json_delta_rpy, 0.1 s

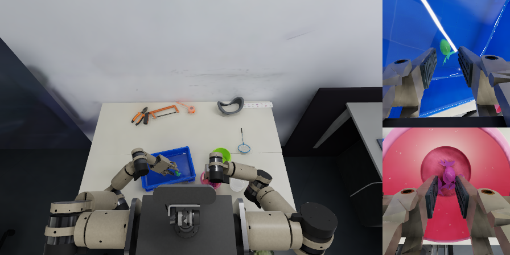R 292 -115 68, 0 0 -100, 2 -100 0, 21. L 341 92 62, 4 -47 -88, 45 -78 44, 28. Camera -91 -26 1241, 52 2 -85, 1 -100 -2

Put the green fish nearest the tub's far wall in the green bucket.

{"right": {"position": {"x": 2.2, "y": 7.9, "z": 21.1}, "rotation": {"roll": 0.2, "pitch": -0.1, "yaw": 0.1}, "grip": 0.40}, "left": {"position": {"x": 4.3, "y": 13.5, "z": 17.1}, "grip": 0.38}}
